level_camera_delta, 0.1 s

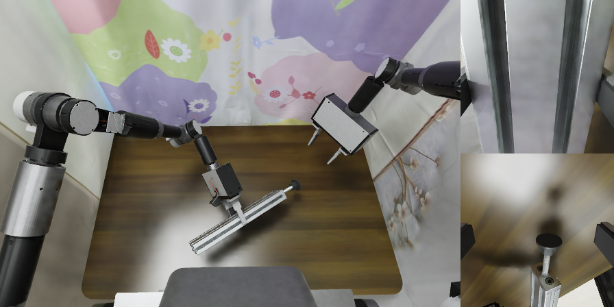R 278 690 387, -21 96 -16, 59 0 -81, 72. L 24 752 196, 43 43 -79, -35 89 30, 59. Camera 904, 0 88 48, 100 0 0

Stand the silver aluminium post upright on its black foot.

R500500500 L522482501483481511459
